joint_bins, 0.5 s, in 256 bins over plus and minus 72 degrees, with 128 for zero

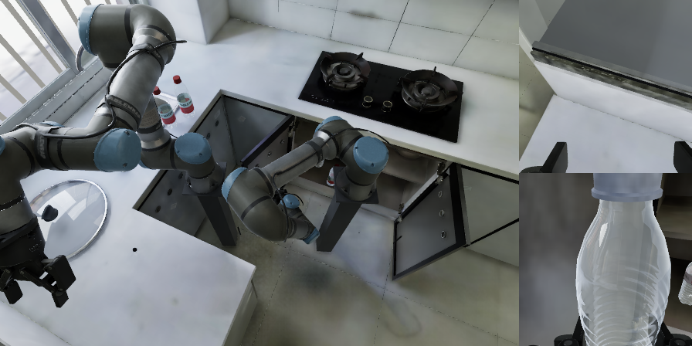R joints 40 -176 -123 -24 43 152, 155 17 407, 92 3 -39, 3 -100 -1, 53. L joints 90 -77 -100 -59 91 0, -530 435 1175, -57 0 -82, 0 100 0, 87. Camera -563 1 1723, 52 7 -85, 7 -100 -4

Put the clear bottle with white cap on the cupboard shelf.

114 94 155 138 124 123 38 128 128 128 128 128 128 254
